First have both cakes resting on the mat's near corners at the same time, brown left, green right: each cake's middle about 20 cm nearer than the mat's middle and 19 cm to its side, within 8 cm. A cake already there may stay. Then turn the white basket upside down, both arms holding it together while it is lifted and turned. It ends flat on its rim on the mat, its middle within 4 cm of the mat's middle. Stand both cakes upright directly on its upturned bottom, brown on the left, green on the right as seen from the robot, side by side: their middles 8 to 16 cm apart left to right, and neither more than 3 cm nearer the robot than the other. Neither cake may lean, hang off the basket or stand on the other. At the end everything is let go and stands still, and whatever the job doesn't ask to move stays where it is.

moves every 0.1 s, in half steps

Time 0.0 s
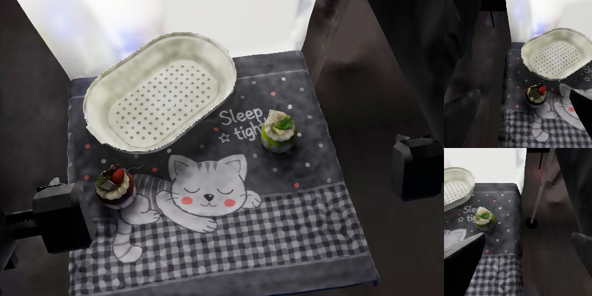C562 R565605310487565575599501516086 L442601290486562578598498519087

R488512511497496499500 L503514508497502499500
R474524522496492498500 L506524515496502501500
R448548540489488498500 L513552530487506499500
R430564554485484496500 L520572540481508496500
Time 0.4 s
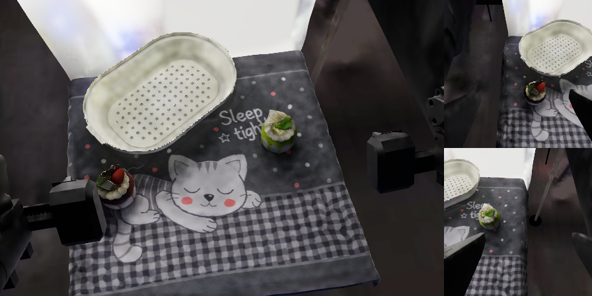C562 R558613316483569570597501523086 L444609294488566574599499516086

R419576562478482493500 L521588549473508496500
R417576566474482491500 L525594551469510497500
R415576567474484491500 L525592551467510498500
R417576566477484491500 L524586549470508499500
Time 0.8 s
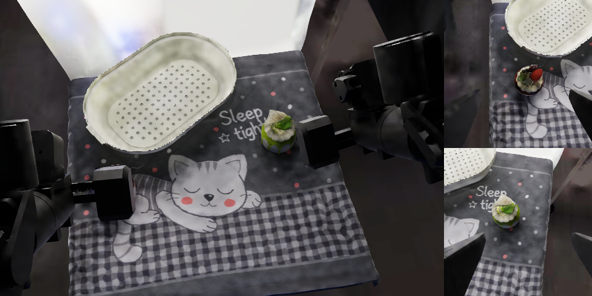C562 R541629329480581555594500534086 L449628304494581558600500510086

R426568555482486491500 L518572541478506500500
R439556549486490493500 L514562534484504498500
R458540534491494497500 L510542525490504500500
R470526523496496498500 L508528519
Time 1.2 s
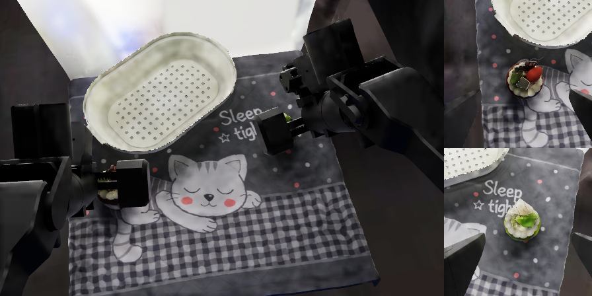C562 R530639337480587546592499540086 L451639309496587549600501507086

R486512512 L504512509
R493502504 L501504504
hold
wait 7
R497520507 L502518506
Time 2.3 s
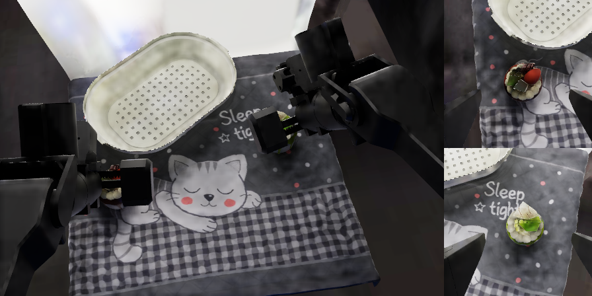C562 R528641338480587546591499541086 L452641310496587550600501506086

R496538515 L503538512
R492574520 L502572521
R491594526 L501594526
R490590521 L500592524
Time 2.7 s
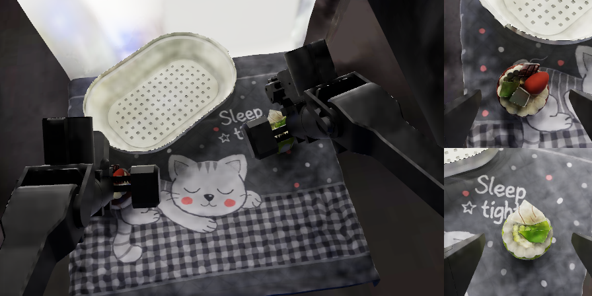C562 R527655342480587546591499541086 L452655314496587550600501506086

R491576518 L497576521
R495552513498500501495 L496550515500500500495
R497534509498500501495 L497536509500500500495
R501516504500502500495 L499518503500500500495
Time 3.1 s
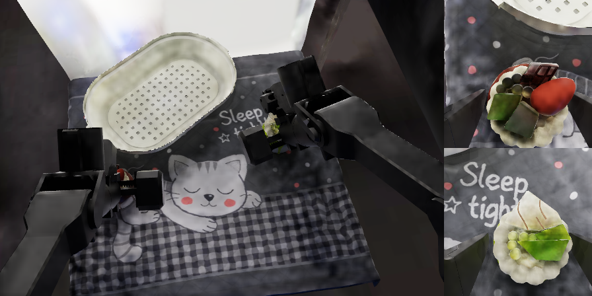C562 R526665345480587545591499540079 L452665317496587550600501506079

R498506501501500502495 L500508500498500501495
R500500500500500500495 L500500500498500501495
R499500498500500500495 L500498500500500500495
R500498500500500500495 L500502500500500500495
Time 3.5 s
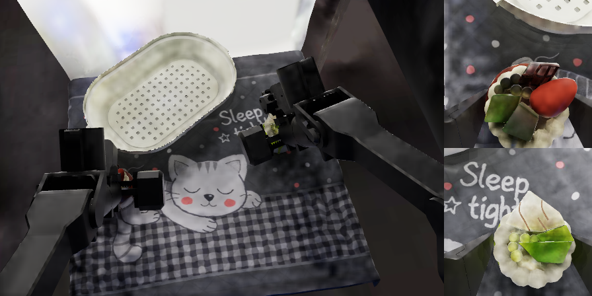C562 R526665345480587546591500541067 L452665317496587549600501506068

R502502499500500500495 L499502498500500500495
R500498500500500500495 L500500500500500500495
R501502497500500500495 L500500500500500500495
R501498502500500500495 L498498501500500500495
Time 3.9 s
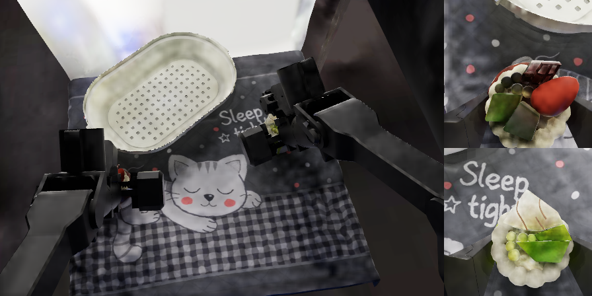C562 R526665345480587546591500541059 L452665317496587549600501506061

R500502500500500500495 L500500500500500500495
R500500500500500500495 L500500500500500500495
R500500500500500500495 L499502498500498500495
R498500501500500500495 L501498502500500500495
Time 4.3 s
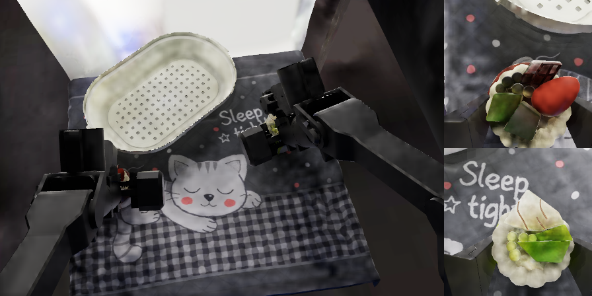C562 R526665345480587546591500540056 L452665317496587549600501506057

R501500502500500500495 L502500499500500500495
R500500500500500500507 L500500500500500500507
hold
hold
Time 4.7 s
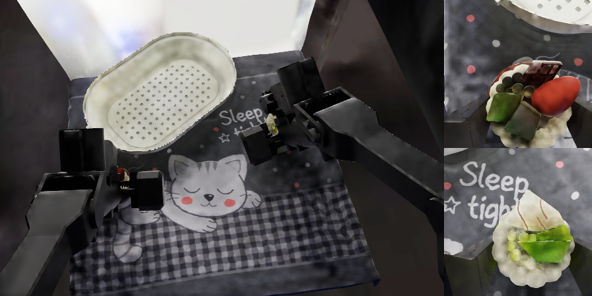C562 R526665345480587546591500541055 L452665317496587549600501506057

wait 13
R507482488 L500486493
R510464476 L498470487
R527462436 L498466451
R540470403 L497470420500498500500
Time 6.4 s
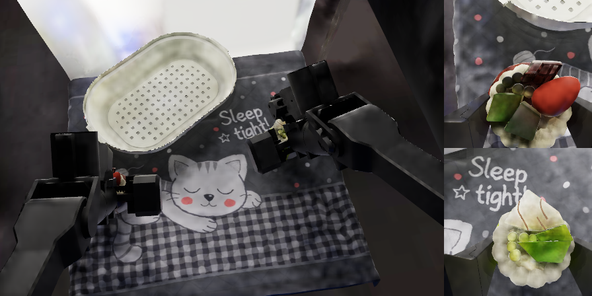C562 R530659336480587546591500541055 L452660311496587549600501507057

R547488381 L495484397
R549496380500498500500 L493494389499496498500
R550504377 L494504391497494499500
R549502380500498500507 L494504398500494500500
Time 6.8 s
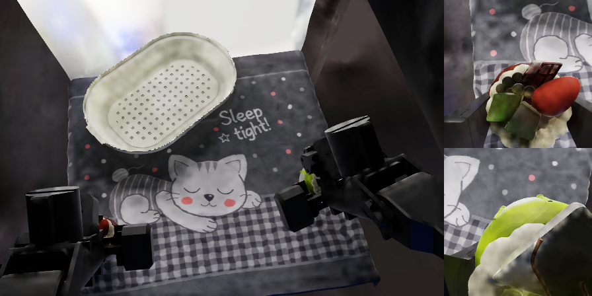C562 R540658311480587545591500541058 L451657289495587549600501509057

R544506390 L495512411
R539508404500496500500 L496518426500496500500
R531520431 L499530448
R521534449 L498534465
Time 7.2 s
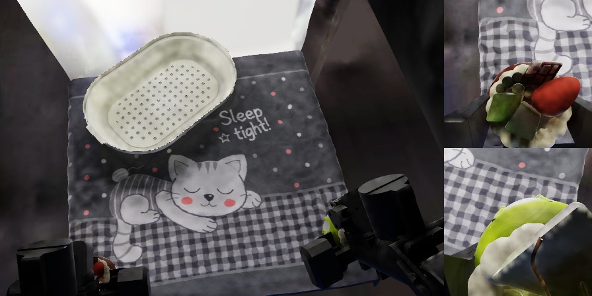C562 R548661294479587545591500542055 L450661276494587549599501512057

R511534473 L499532484
R505528489502500499495 L498522494
R499512498500500500510 L501512497500500500514
R500504500500500500512 L501506497498500501505
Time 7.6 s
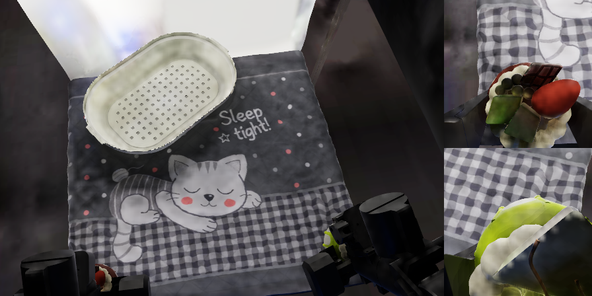C562 R548665291479587545590499543060 L450665275493587549599501512065

R498500501500500500531 L502502499498500501523
R500500500500500500522 L499502498500500500519
R500498500501500502512 L497502499500500500515
hold
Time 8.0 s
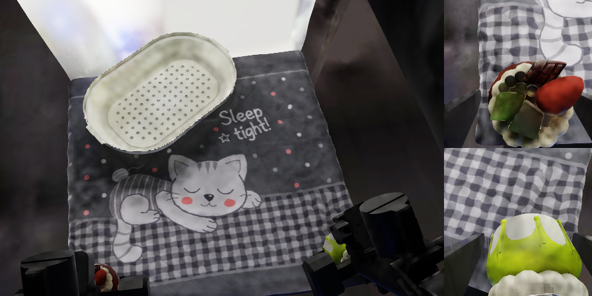C562 R548665291479587545591500542087 L449665274493587549599501512087

hold
hold
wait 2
R497498507
R495502511
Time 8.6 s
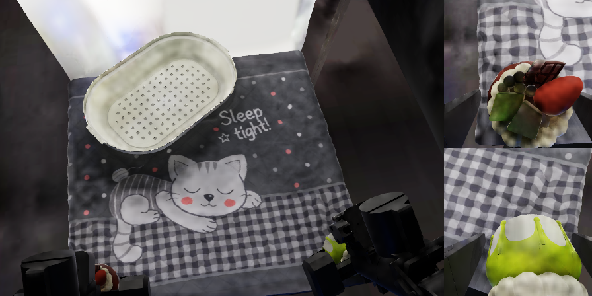C562 R548665292479587545591500542086 L450665274493587549599501512087

R491500518
R490500521
R492498520
R494500516
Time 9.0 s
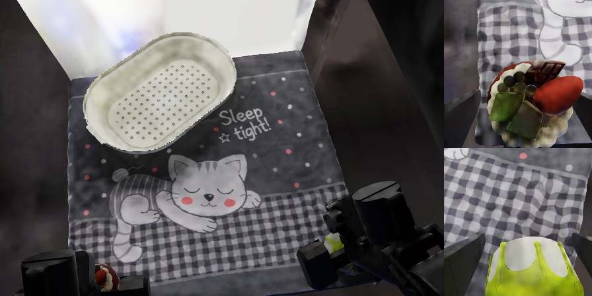C562 R547665295479587545591500542086 L450665274493587549599501512087

R496500508
R497500502
hold
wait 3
R504496492503500501500
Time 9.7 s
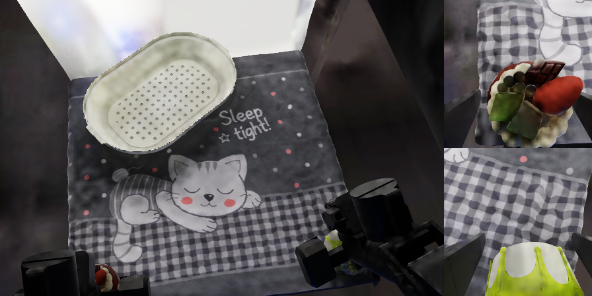C562 R546665296479587545591500542086 L450665274493587549599501512087

R506496484
R510492476518498509500
R513488472534496518500
R514488474537496519500
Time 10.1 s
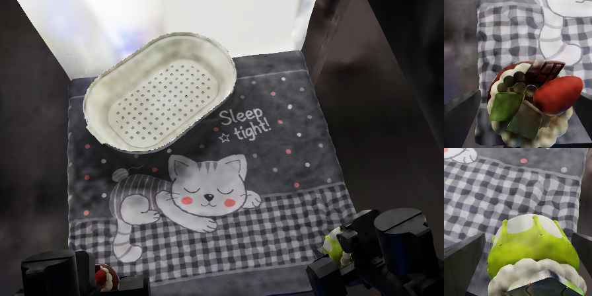C562 R548664291472577557590500544086 L450665274493587549599501512087

R509488477535494515500
R508490483521496510500
R507494488513498505500
R503496493507500503495
